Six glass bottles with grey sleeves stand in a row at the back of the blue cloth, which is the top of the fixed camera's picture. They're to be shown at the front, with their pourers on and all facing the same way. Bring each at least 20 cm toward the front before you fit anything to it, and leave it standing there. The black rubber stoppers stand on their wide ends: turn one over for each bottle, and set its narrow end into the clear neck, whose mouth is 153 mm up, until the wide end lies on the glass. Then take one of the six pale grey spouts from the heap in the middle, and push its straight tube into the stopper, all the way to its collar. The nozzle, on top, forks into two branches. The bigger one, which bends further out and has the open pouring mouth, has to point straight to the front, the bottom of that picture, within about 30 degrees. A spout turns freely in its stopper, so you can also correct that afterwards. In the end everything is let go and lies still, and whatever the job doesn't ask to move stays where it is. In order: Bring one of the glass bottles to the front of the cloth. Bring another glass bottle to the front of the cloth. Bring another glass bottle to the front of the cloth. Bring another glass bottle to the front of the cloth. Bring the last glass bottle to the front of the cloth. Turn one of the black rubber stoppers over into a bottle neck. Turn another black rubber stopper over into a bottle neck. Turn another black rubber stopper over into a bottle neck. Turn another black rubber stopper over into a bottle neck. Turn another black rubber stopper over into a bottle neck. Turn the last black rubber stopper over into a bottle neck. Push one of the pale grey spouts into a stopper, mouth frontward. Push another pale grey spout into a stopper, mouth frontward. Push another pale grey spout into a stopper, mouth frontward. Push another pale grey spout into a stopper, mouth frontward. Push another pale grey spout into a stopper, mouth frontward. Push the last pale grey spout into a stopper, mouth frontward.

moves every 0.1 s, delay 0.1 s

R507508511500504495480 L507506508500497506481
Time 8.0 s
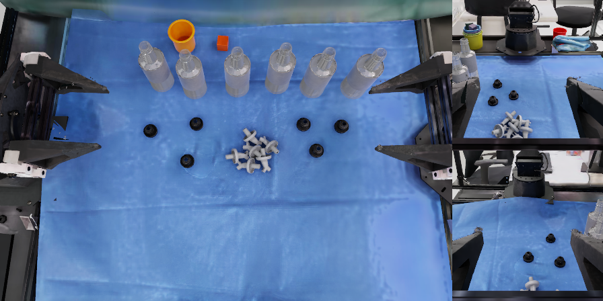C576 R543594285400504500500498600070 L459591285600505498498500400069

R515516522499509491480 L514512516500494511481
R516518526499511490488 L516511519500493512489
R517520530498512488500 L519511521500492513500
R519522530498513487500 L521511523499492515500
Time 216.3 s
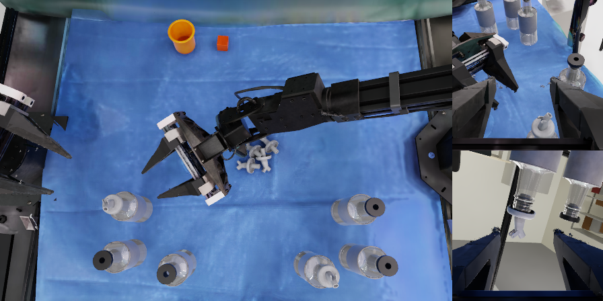C576 R469632271419533452558533425042 L447595267589534468464505407042

R530501522517486504500
R530503522516486504500
R530503521516486504500
R531503521516485503500
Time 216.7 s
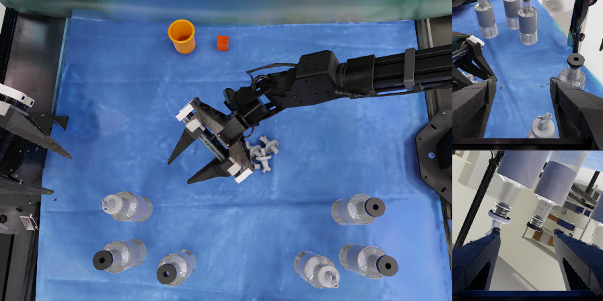C576 R478636276426540445568546442042 L447595267589534468464505407042

R531504521515485503500
R531504521515484503500
R530505522515484502500
R531506521514483502500
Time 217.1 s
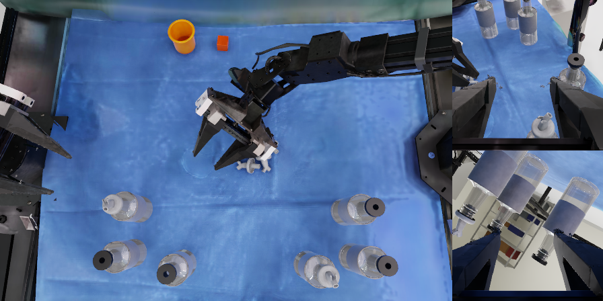C576 R488640282438549439576555466042 L447595267589534468464505407042

R531506521514483502500
R531506521513483501500
R530505521513482501500
R529506520513482500500
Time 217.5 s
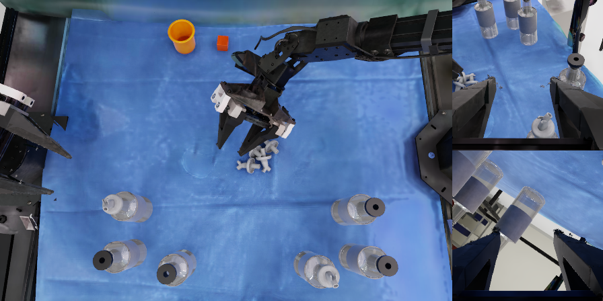C576 R499645288452559435581558493042 L447595267589534468464505407042

R528506521512482500500
R525504521512482500500
R522503519510484500500
R515501516508488500500
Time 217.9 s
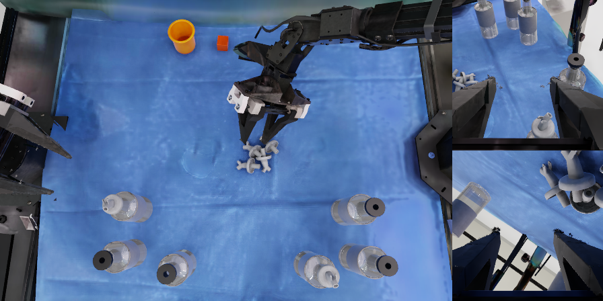C576 R510649293469569435582555519042 L447595267589534468464505407042

R511501514506490500500
R510501513505492500500
R508501512505493500500
R506501511504494501500
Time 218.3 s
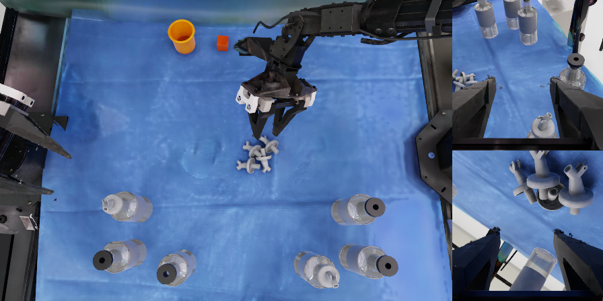C576 R515650296478574436580551532042 L447595267589534468464505407042

R505500509503494501500
R502499508502497501500
R502500508502497500500
R502500509502497500500
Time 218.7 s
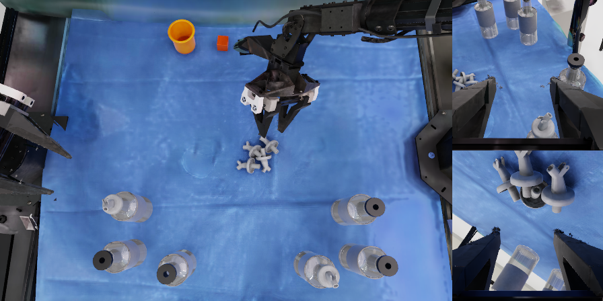C576 R517651298482576437578549538042 L447595267589534468464505407042

R503501510502496501500
R501500509502497501500
R499499507
R497498505
